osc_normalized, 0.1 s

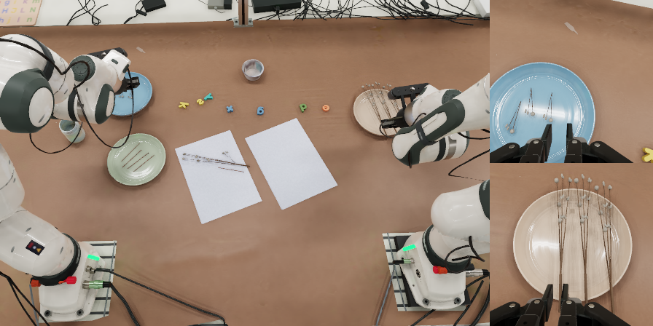R 418 -481 81, 41 5 -91, 14 -99 1, 15. L 587 412 106, 51 -3 -86, 13 -99 11, 21. Camera -238 22 1154, 44 -1 -90, -3 -100 -1

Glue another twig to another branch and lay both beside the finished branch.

[0.000, 0.000, 0.000, 0.000, 0.000, 0.000, 0.66, 0.017, 0.023, -0.077, 0.026, -0.013, 0.000, 0.53]
